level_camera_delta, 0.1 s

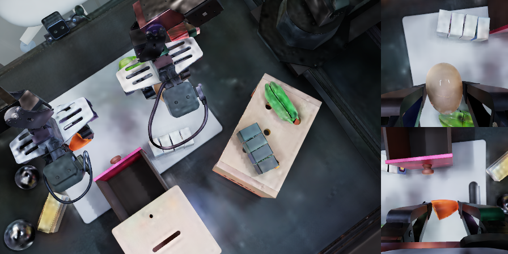R -211 693 99, 18 98 -11, -85 10 -52, 39. L -45 688 206, 5 98 -19, -89 -4 -46, 38. Camera 794, 1 98 18, 100 -1 0

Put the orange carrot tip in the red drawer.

R518468486507500499487 L542487486501495510490
